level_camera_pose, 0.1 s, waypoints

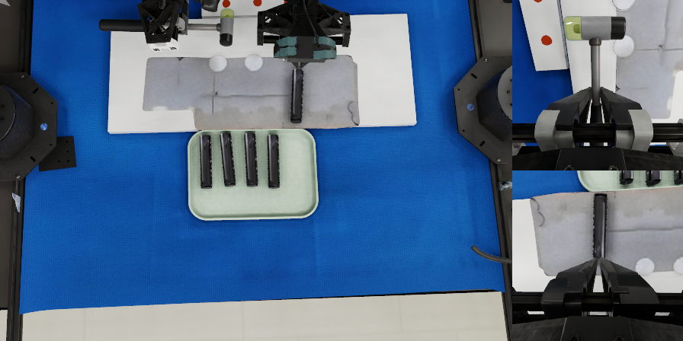R 77 848 357, 1 94 -35, -100 2 3, 2. L -133 850 426, 25 97 -1, -4 0 -100, 9. Camera 925, 0 98 19, 100 0 0
R519712339501594465400502503002 L467713357525597499496500400009

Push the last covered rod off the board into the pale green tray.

R519720343500594465400501504002 L467713357525597499497500400000
